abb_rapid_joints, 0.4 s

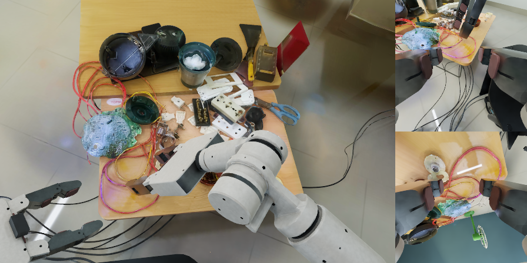R joints 114 -93 44 83 23 -74 1, 479 -44 37, 22 44 -87, -71 69 17, 101. L joints -73 -47 148 -109 1 8 -11, 389 109 63, 39 -74 -55, -88 -47 0, 102. Torso joints 24. Base. Camera 234 -68 813, 42 -15 -90, -10 -99 12
T_ROB_R: MoveAbsJ [114.2,-93.2,44.3,82.7,23.4,-73.7,1.4], vmax, fine, tool0;
T_ROB_R: g_MoveTo 101.0;
T_ROB_L: MoveAbsJ [-73.5,-47.3,147.7,-108.8,1.1,7.5,-10.7], vmax, fine, tool0;
T_ROB_L: g_MoveTo 102.0;
Set_torso [24.0];
Set_base [0.0,0.0,0.0];

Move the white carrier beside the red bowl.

T_ROB_R: MoveAbsJ [111.2,-91.1,44.7,86.8,22.9,-74.7,1.5], vmax, fine, tool0;
